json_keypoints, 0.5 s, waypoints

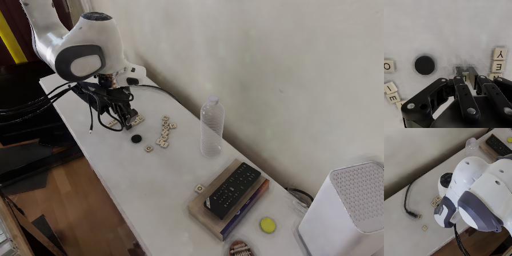R 447 -20 18, 0 0 -100, -1 100 0, 17. Camera 177 -588 575, 51 50 -70, 69 -73 -3
{"arm": {"points": [447.6, -20.5, 137.9, 447.1, -39.0, 17.9, 446.9, -1.6, 17.9]}}

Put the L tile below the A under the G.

{"arm": {"points": [451.3, -21.2, 134.2, 450.3, -31.0, 14.2, 450.1, -11.0, 14.3]}}
